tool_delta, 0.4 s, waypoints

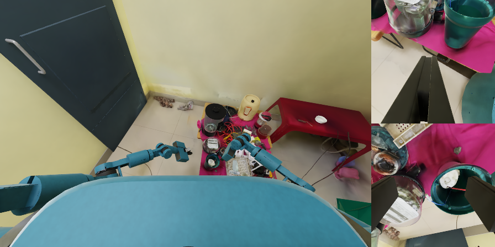R 292 916 376, -17 98 5, -55 -5 -83, 72. L 34 918 394, 64 74 19, 27 1 -96, 0. Base. Camera 1095, 0 80 60, 100 0 0

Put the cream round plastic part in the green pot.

R648453506504499502501 L500500500500500500500 B500500500
